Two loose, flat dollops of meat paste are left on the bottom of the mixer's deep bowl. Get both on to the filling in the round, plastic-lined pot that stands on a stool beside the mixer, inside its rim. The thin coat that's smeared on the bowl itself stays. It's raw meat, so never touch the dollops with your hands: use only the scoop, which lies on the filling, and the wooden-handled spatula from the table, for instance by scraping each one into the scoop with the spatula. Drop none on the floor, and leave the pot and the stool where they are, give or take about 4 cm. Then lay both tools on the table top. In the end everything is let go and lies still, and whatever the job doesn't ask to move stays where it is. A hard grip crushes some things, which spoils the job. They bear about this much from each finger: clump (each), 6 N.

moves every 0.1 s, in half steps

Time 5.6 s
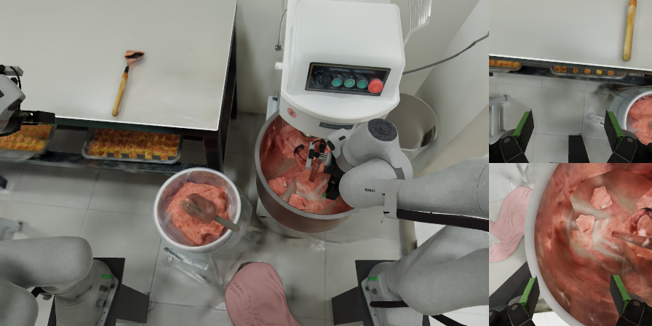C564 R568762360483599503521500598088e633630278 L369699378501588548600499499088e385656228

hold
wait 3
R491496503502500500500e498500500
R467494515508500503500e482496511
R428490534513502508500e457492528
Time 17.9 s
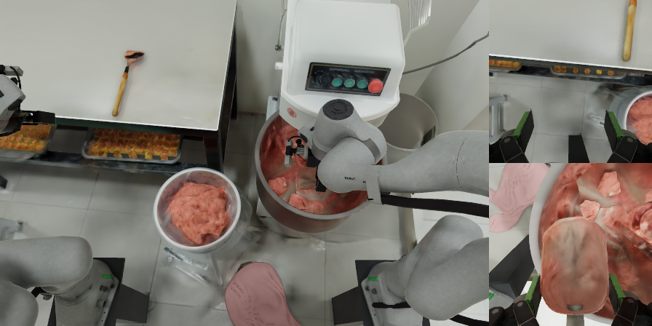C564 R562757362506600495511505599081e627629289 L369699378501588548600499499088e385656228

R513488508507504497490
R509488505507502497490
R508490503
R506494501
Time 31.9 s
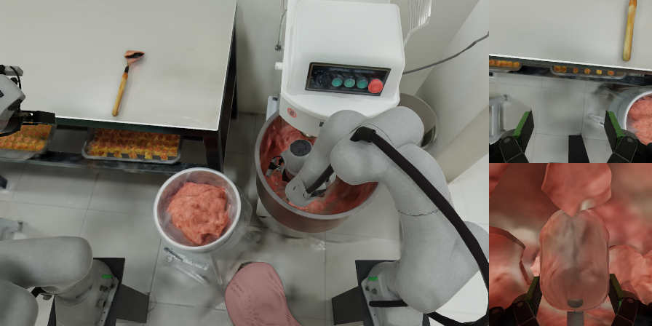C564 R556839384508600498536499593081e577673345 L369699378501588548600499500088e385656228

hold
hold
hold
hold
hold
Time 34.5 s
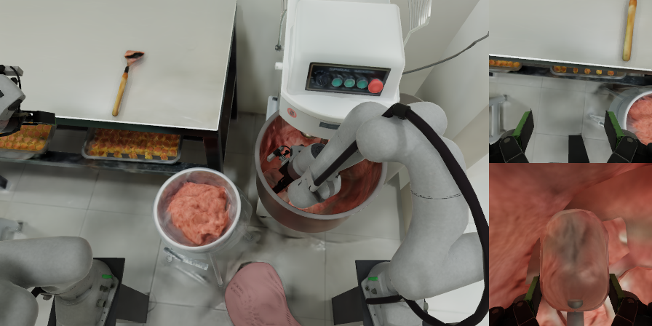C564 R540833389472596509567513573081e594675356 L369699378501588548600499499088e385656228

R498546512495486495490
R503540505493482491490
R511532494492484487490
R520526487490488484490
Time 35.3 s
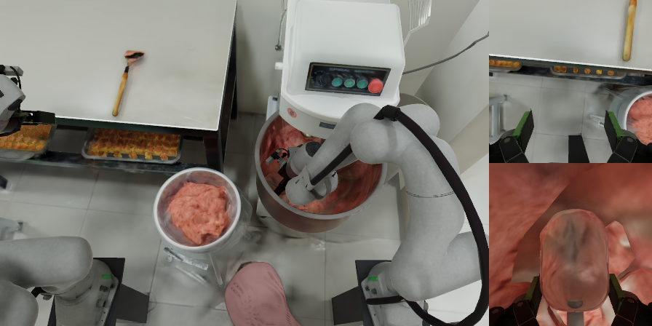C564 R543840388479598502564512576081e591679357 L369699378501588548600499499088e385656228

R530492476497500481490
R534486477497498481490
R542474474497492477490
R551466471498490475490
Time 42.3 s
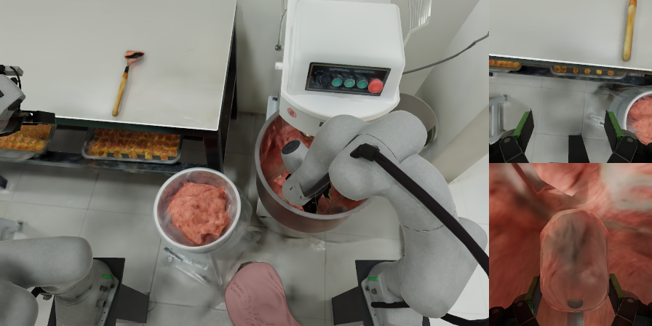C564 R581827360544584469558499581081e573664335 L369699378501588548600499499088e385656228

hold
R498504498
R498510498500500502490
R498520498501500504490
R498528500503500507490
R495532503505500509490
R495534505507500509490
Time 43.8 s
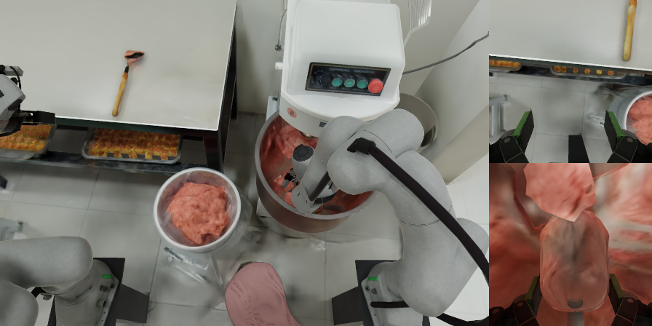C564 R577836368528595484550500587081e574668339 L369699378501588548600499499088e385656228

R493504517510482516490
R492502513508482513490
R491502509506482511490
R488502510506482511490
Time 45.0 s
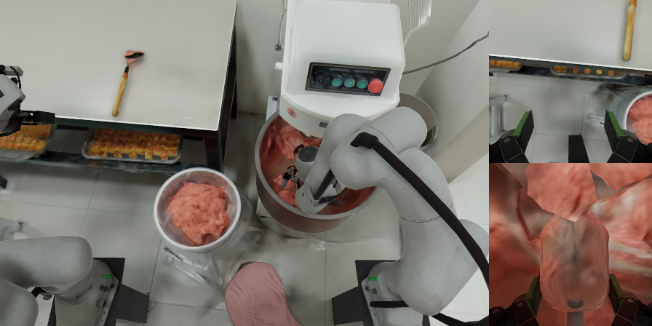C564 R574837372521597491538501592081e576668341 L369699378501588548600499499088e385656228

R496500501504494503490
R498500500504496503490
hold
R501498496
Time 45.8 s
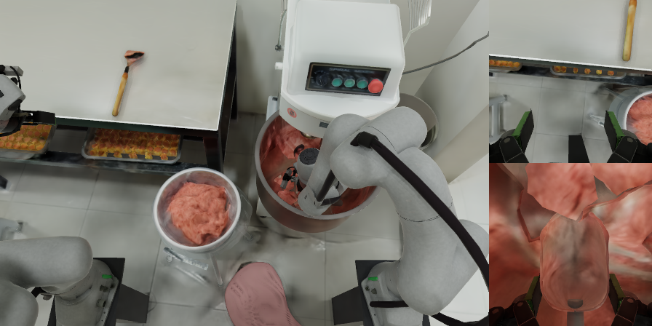C564 R574838372520598493536500593081e576669342 L369699378501588548600499499088e385656228

R500496500
R500496500
R500496500
R500498500
R502500500500498502490
R504502501
R504504501501496504490
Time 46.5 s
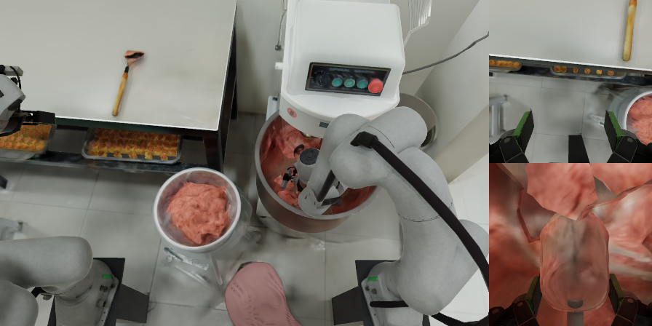C564 R574838372519598493536499593081e576669342 L369699378501588548600499499088e385656228

R497506504499496504490
R489506504497494504490
R481506507497494506490
R474506512497492506490
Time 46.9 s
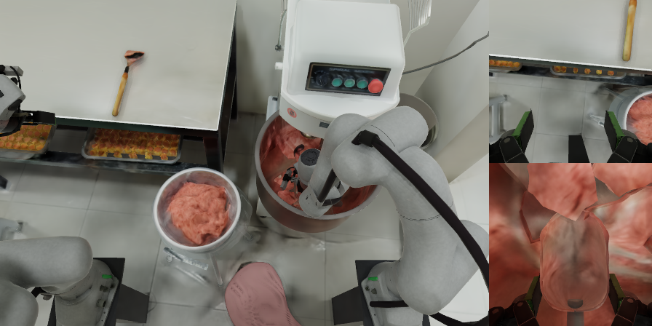C564 R573838372518598493535500593081e577669342 L369699378501588548600499499088e385656228

R469506518499490506490
R468506522499488506490
R475508520499488504490
R477508519499488504490
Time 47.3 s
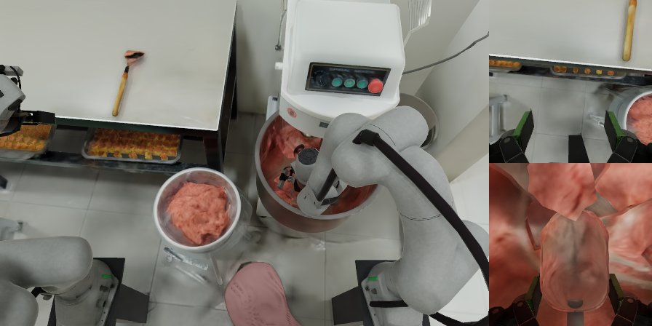C564 R569838373516599494533500594081e577669343 L369699378501588548600499499088e385656228

R479510519499488504490
R479512519499488504490
R477512519499488504490
R477514519499488504490
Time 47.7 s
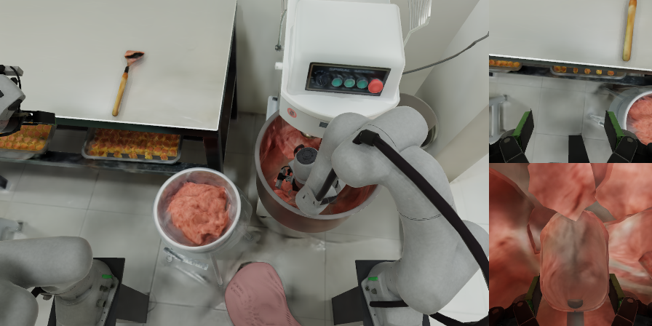C564 R567838374515599495531500595081e577669343 L369699378501588548600499499088e385656228

R482514515497490504490
R488514514498492502490
R492514513498492502490
R494516511498492502490
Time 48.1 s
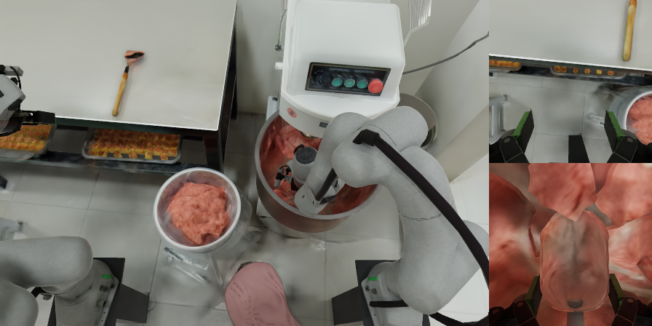C564 R566837375514599495530500595081e577669343 L369699378501588548600499499088e385656228

R494516511498492502490
R494516511498494502490
R497514510
R497512508
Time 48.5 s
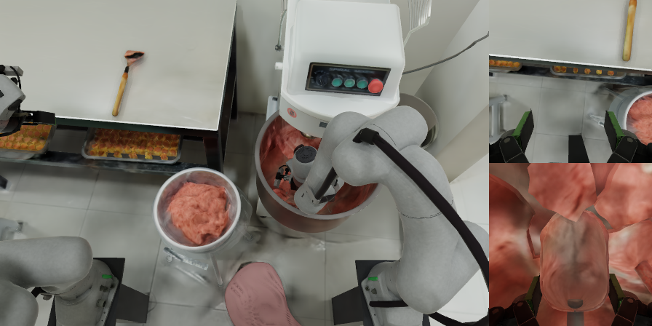C564 R566839376514599495527501596081e577670344 L369699378501588548600499499088e385656228

R497510504
R498504500
hold
R501500496
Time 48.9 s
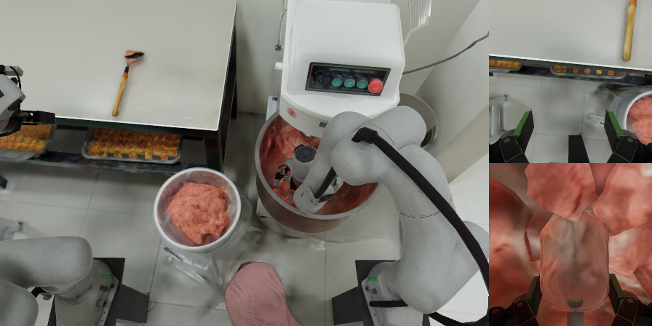C564 R565839376513599495527501596081e577671344 L369699378501588548600499499088e385656228

R501500496
R503500496
R503500496
R503500496
R503500496
R503500496
R503500496
R496500497
R492502501500498502490
R485504504499498504490
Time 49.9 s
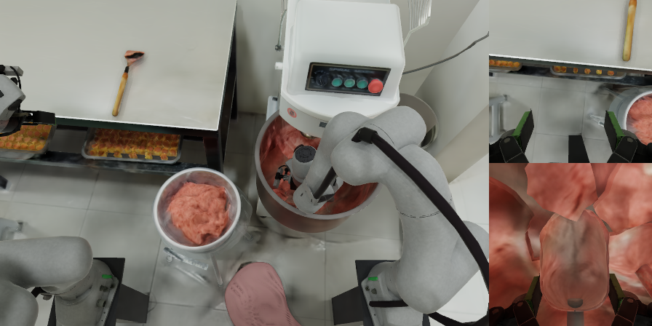C564 R565840376514599494527502596081e577671344 L369699378501588548600499499088e385656228

R481504507499498508490
R482504509499498508490
R482504511499498508490
R482504513499498508490
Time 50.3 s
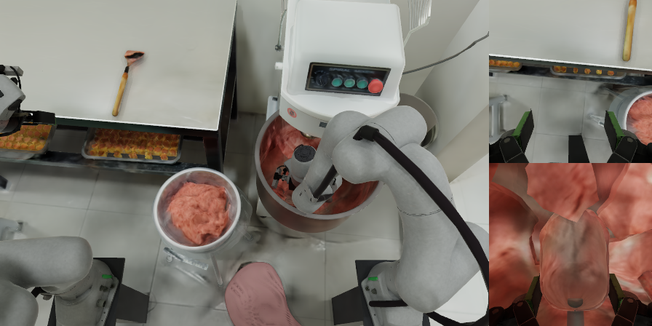C564 R563840376511599493526504596081e578672346 L369699378501588548600499499088e385656228

R482504513499498508490
R480504513499498508490
R480504511499498508490
R484502510499498506490
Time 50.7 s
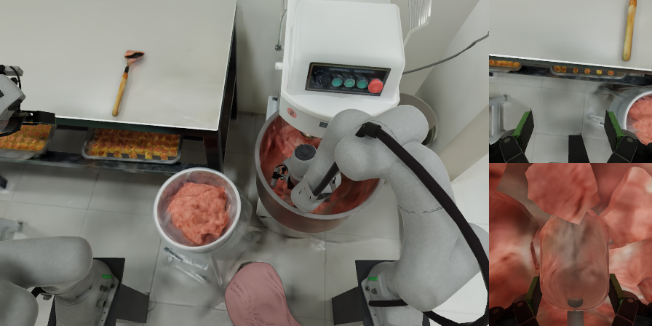C564 R561841376509599492526505597081e580672347 L369699378501588548600499499088e385656228

R489502508
R491500507
R491500507
R493500507
R493500507
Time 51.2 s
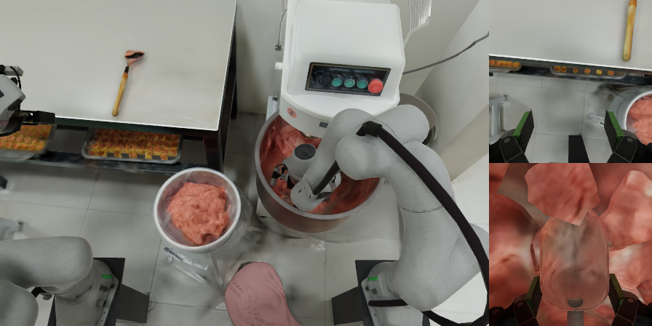C564 R561841377508599492525506597081e580673348 L369699378501588548600499499088e385656228

R493500505
R495500503
hold
hold
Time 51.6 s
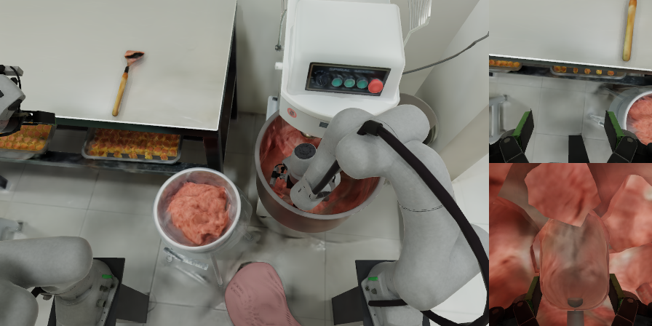C564 R560841377507599492525506597081e581673348 L369699378501588548600499499088e385656228

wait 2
R499492504505496505490
R499488504509490509490
R499482504512486512490
R504480499512486514490
R507474495512484512490
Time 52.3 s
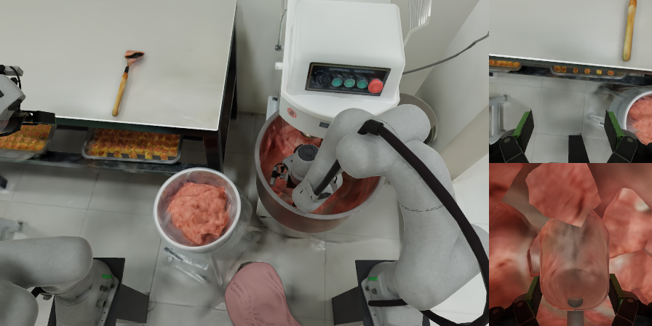C564 R558840379502600497519503598081e581673348 L369699378501588548600499499088e385656228

R507470495510484512490
R503464494510482512490
R501458494510482512490
R499456496510482512490
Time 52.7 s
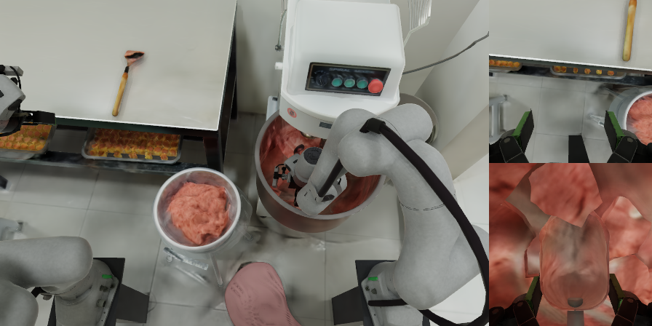C564 R558839381497600502513499599081e583673349 L369699378501588548600499499088e385656228

R496454497510484512490
R492454497510486512490
R492454497508486511490
R488464498505492509490
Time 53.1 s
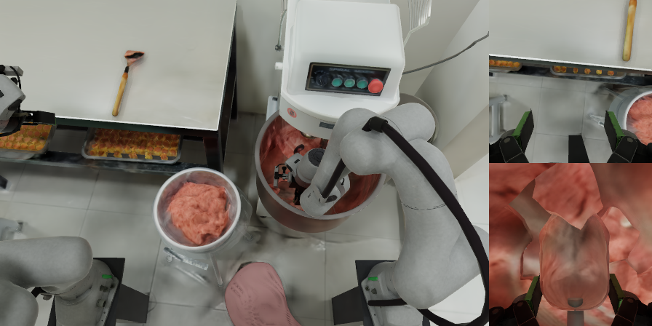C564 R556837382491599506508495600081e584673350 L369699378501588548600499499088e385656228

R486474500503496507490
R483484504501500504490
R478492509
R473504508495504503490
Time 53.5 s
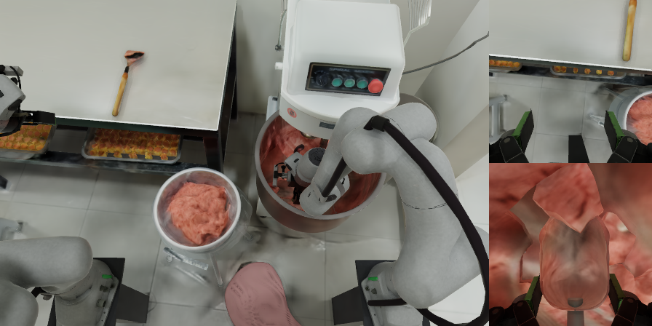C564 R554837383490599507508494600081e585673350 L369699378501588548600499499088e385656228

R471518504488508502490
R472530500481510503490
R474536500481512503490
R480530501485512504490
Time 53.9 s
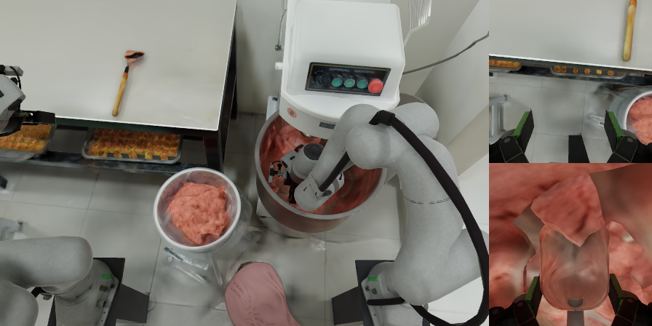C564 R551840383489599499511502599081e588675353 L369699378501588548600499499088e385656228

R484524502491508503490
R484516498493506503490
R483510493495504503490
R483508493495504503490
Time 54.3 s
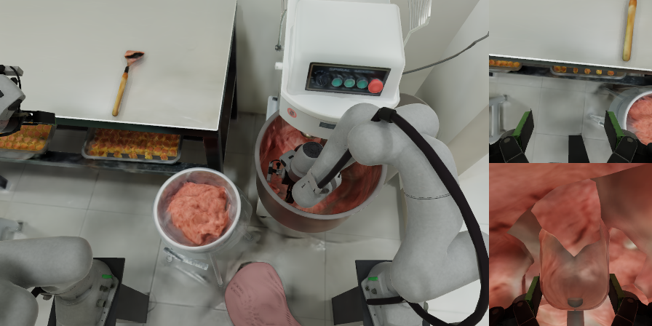C564 R548843384486599497514505599081e591679356 L369699378501588548600499499088e385656228

R490504488495504505490
R494502483495504507490
R499500482495502505490
R499500478497500508490
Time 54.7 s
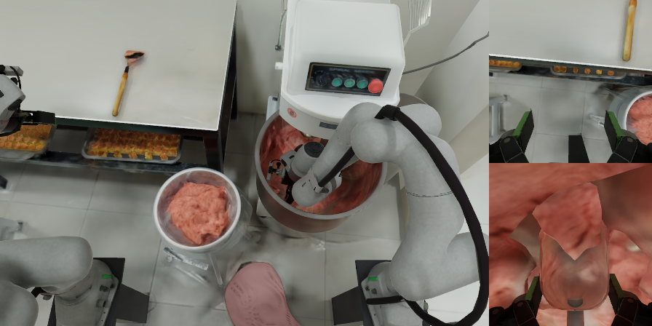C564 R548843383484599495516507598081e593680358 L369699378501588548600499499088e385656228

R500498474497498508490
R500498474497498508490
R500498474499498506490
R500496476
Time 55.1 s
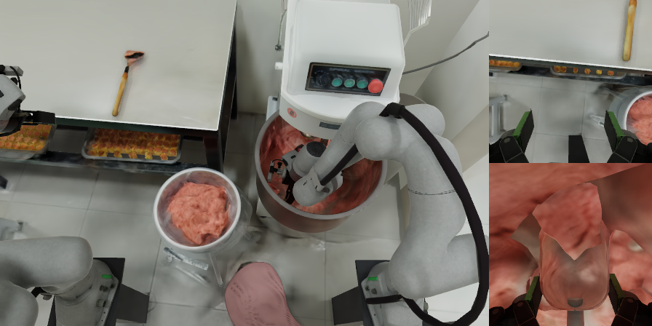C564 R548843383481598494517509598081e596681359 L369699378501588548600499499088e385656228

R500496476
R500496476
R501496478
R501496478
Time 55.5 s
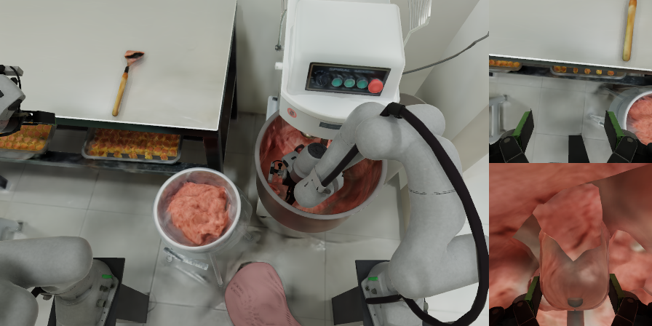C564 R548843382480598495516508598081e596681359 L369699378501588548600499499088e385656228

R501496482
R500496488
R499496496
R498496500
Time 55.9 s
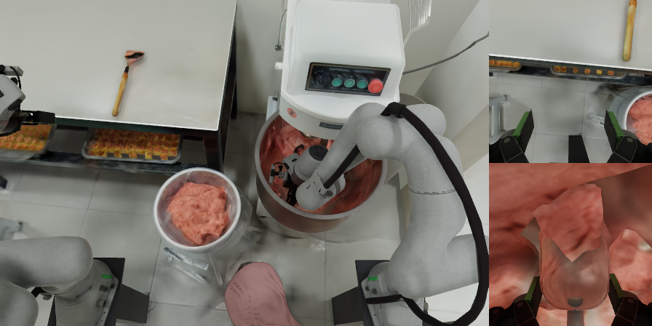C564 R548843380480598494515509599081e597681359 L369699378501588548600499499088e385656228

R498496500
R500496500
R500496502
R500496502
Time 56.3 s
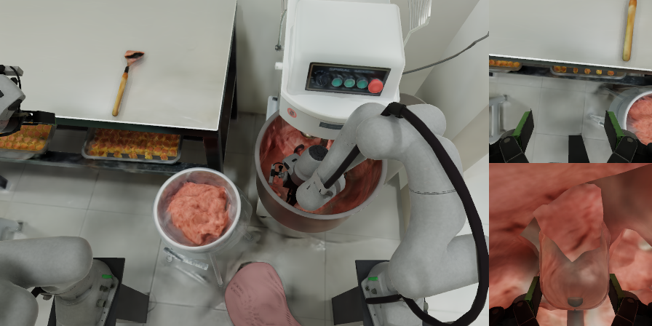C564 R548843380480598494516509598081e597681359 L369699378501588548600499499088e385656228

R500496502
R500496502
R500496502
R500496502
R500496502
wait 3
R504500503
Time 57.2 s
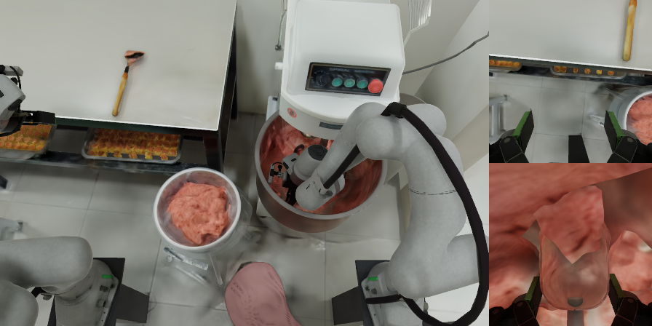C564 R547843380480598494515509598081e596680359 L369699378501588548600499499088e385656228

R504500503
R504500503
R507496497498506500490
R507490491498510502490
R511482481497518504490
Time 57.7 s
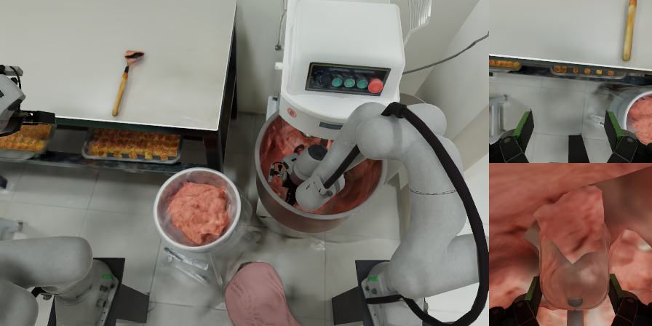C564 R547842379480598494518510598081e596680359 L369699378501588548600499499088e385656228

R512472473497524506490
R517464480503520507490
R522456487507516509490
R529448496511510510490
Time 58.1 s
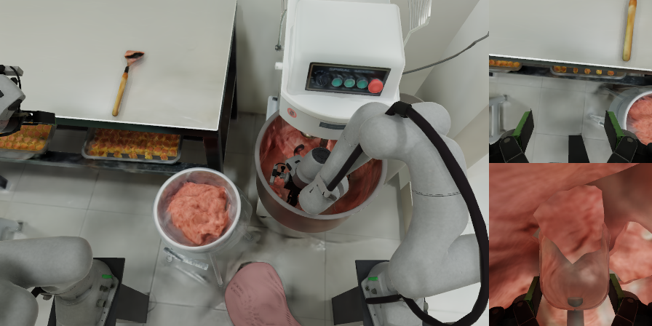C564 R548838376478597496524509597081e597676357 L369699378501588548600499499088e385656228

R532442503513508510490
R534426503514506514490
R532412501514504516490
R529412498511500518490
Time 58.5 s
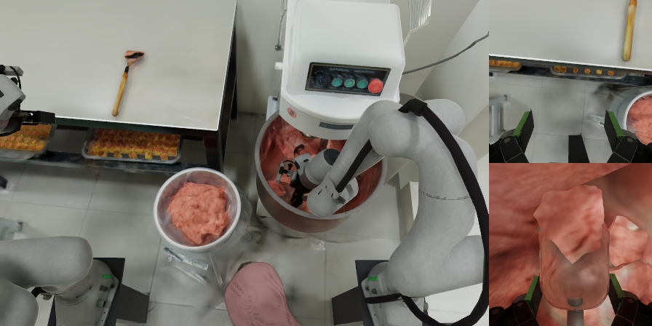C564 R551830376473596502527506596081e602670355 L369699378501588548600499499088e385656228

R527416498510496516490
R522442501508496511490
R516464504509496509490
R507482505507496507490
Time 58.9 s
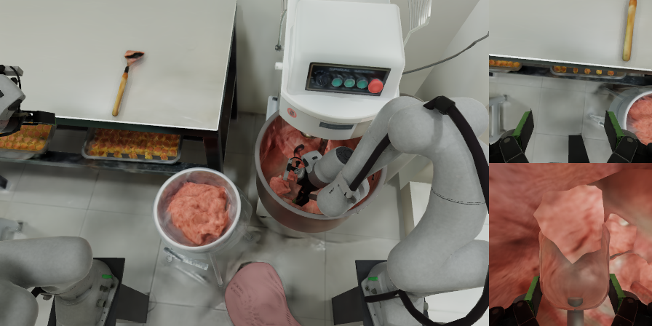C564 R554821375469595503527505596081e609663353 L369699378501588548600499499088e385656228

R499492506507496505490
R499494508505496505490
R498494512505496505490
R500496510505498505490
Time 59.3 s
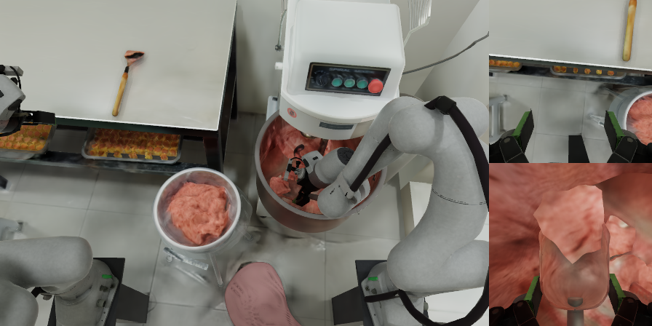C564 R554821375468595505526504596081e609663353 L369699378501588548600499499088e385656228

R501498506
R504502503
hold
R498504500
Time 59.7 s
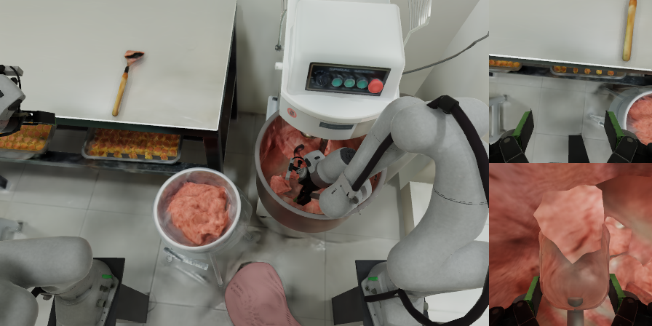C564 R554820376467594506526503597081e610663353 L369699378501588548600499499088e385656228

R496504499
R496504499
R498506500
R498506500
R500506500
R500506502
R500504502
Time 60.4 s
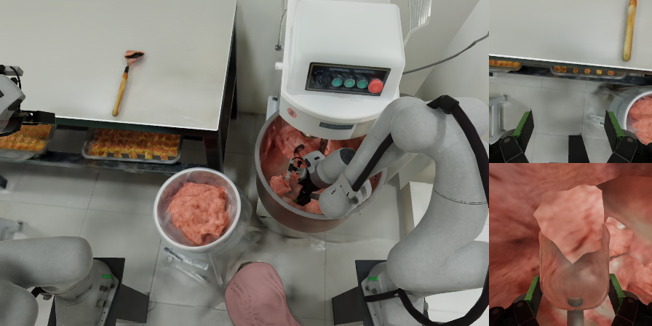C564 R554820375466594506525503597081e610663353 L369699378501588548600499499088e385656228

R499504504
R499502504
R499502504
R499502506
R499502506
R505488497
R512476488500498500490
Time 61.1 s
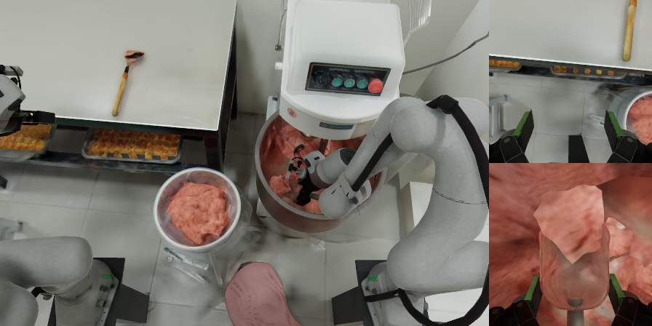C564 R554820375466594506526503597081e611663353 L369699378501588548600499499088e385656228

R525442465500496500490
R539410445500494502490
R542370437500492500490
R548340438500490498490
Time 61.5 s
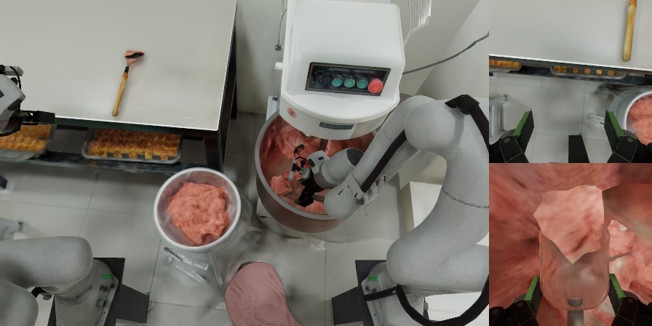C564 R554812372461592505524505597081e618658349 L369699378501588548600499499088e385656228

R548370451501492492490
R552368461500494488490
R548366465500496486490
R525354465500496488490e618420332
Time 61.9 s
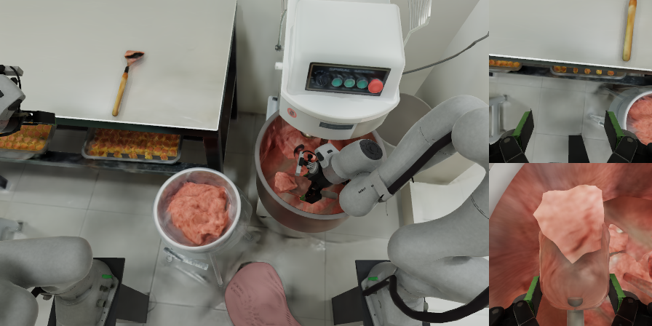C564 R555794368460591503521506598081e632646335 L369699378501588548600499499088e385656228

R519340468500496486490e638438322
R500358470502494486490e609452351
R480376471504492484490e574464382
R462398472504492484490e545474416
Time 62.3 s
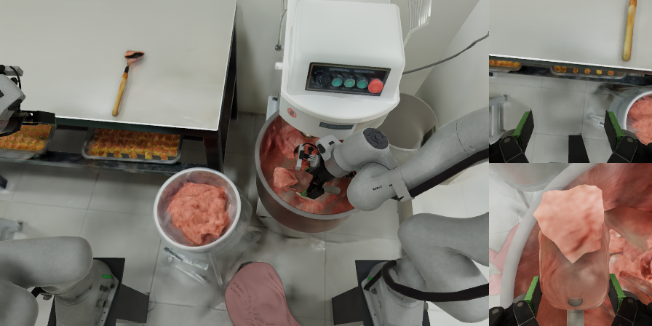C564 R553778366461592502518505598081e644640321 L369699378501588548600499499088e385656228

R435422472504492488490e512486457
R419448472501490492490
R412466477499490496490
R434480484497494495490
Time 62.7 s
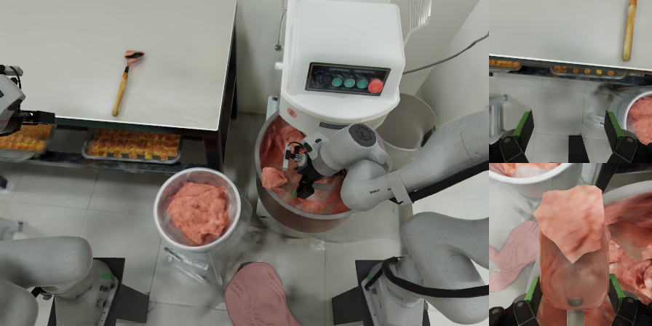C564 R542769363463593503512502599081e643638317 L369699378501588548600499499088e385656228

R427482485495494495490
R423484484495496495490
R412482483495494495490
R429488485495496495490
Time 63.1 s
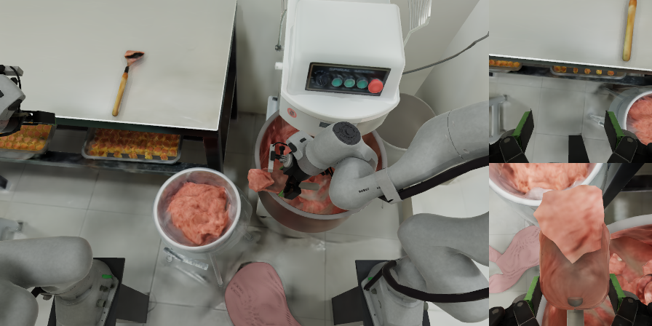C564 R531765361463593501507502600081e638638320 L369699378501588548600499499088e385656228

R428498483495498491490
R426506483496500489490
R418512482496500487490
R410520480498500484490
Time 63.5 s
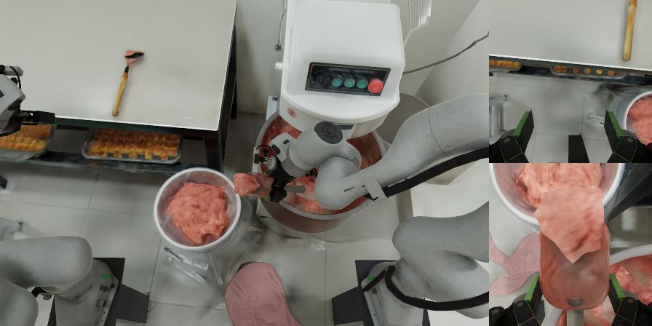C564 R519765357462593496504505600081e631639325 L369699378501588548600499499088e385656228

R408524482503502482490
R409526486505502479490
R438518497507504481490
R439514501509504481490
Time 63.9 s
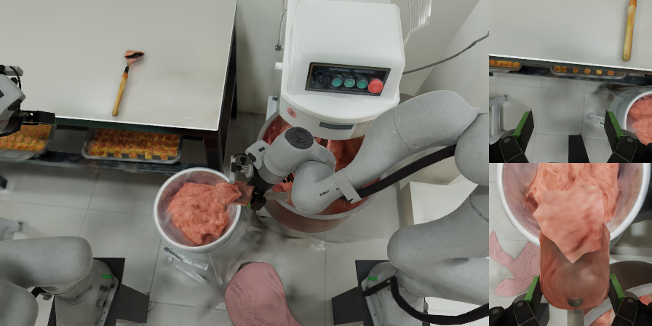C564 R506769351466594493501507600081e617641330 L369699378501588548600499499088e385656228

R437512501509504479490
R437514501509504479490
R437514499508504473490
R441512501509504467490
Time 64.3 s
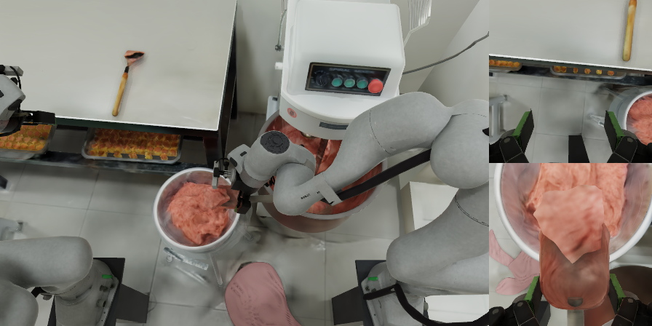C564 R497772349474596494502506600081e606643331 L369699378501588548600499499088e385656228

R452512507508504463490
R460512512506502460490
R465514515504502458490
R469516518504504458490e421550525
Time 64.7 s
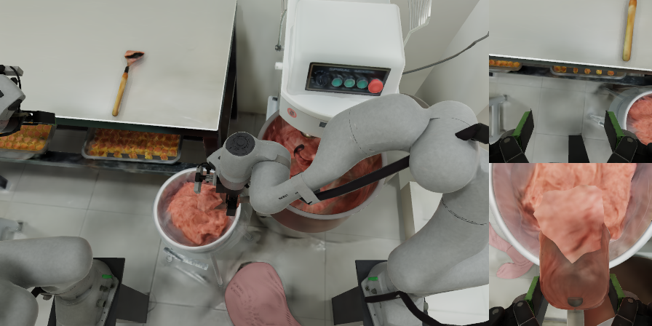C564 R492772349492600495502505600081e596646331 L369699378501588548600499499088e385656228

R471516518504504458490e420554524
R473512518504504458490
R477504517507504456490
R481498517507504456490
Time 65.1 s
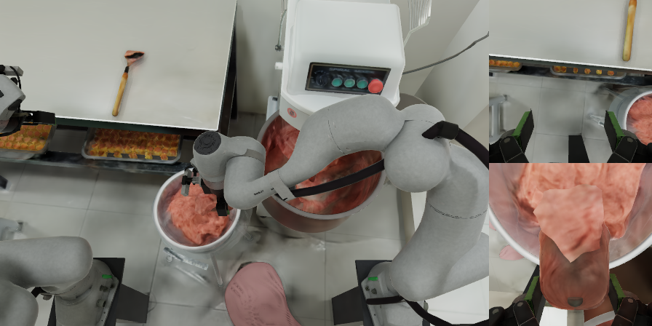C564 R489774348511599494503506600081e587652334 L369699378501588548600499499088e385656228

R487498518508504457490
R493500517509504455490
R506506517510504457490
R516510517510504459490
